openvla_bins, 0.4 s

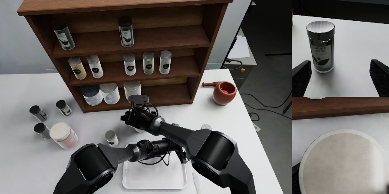R -20 93 788, 2 10 99, 100 0 -2, 79. L 197 188 734, 95 -2 31, 22 77 -60, 74. Camera 778, -2 -58 -81

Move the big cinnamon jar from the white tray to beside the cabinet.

128 128 128 128 128 128 98 132 118 133 133 131 122 190
